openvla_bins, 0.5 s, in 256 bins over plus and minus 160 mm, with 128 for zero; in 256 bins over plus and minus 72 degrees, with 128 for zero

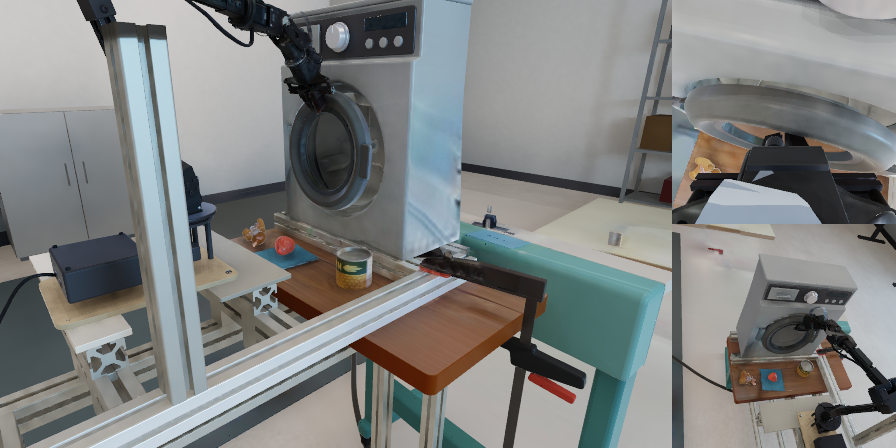R -35 -219 791, 35 60 72, 82 18 -55, 2. Camera 344, 0 -95 -32

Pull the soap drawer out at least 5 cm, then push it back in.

103 103 121 113 127 78 165
